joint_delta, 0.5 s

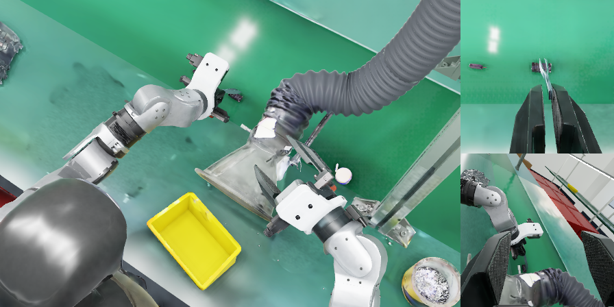R joints -42 -89 20 -7 71 -14 47, 291 -102 344, 37 93 -2, 79 -30 53, 56. L joints -70 21 -17 36 -57 56 35, 465 108 102, 73 2 -68, 2 -100 -1, 5. Camera 14 -213 964, 36 24 -90, 55 -83 0

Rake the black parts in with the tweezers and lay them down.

R500500500500500500500499 L580508547342434568607495
